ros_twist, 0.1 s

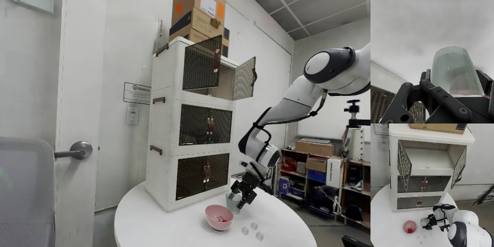R 580 -60 54, 21 59 -78, -93 37 3, 75. Camera 148 564 442, 82 -57 -2, -57 -82 7

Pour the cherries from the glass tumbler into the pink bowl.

twist: {linear: {x: 0.003, y: -0.004, z: -0.025}, angular: {x: 0.02, y: -0.04, z: 0.00}}
gripper: {position: 0.035}
